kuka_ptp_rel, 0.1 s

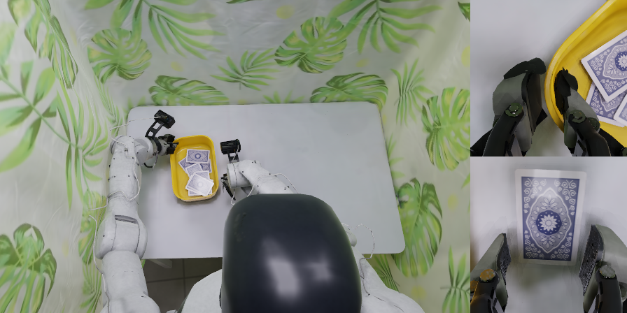R joints -39 -93 32 -54 -51 37 61, 500 37 17, 35 9 -93, 18 -98 -3, 64. L joints 35 -71 -65 -30 61 -41 -36, 616 271 52, 46 -43 -78, -57 -82 11, 8. Camera 55 43 1251, 39 0 -92, -2 -100 -1

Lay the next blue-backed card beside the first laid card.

R: PTP_REL {A1 1.46, A2 1.43, A3 -0.91, A4 -3.12, A5 -0.05, A6 -1.67, A7 3.66}
R: GRIP(63.4)
L: GRIP(0.0)
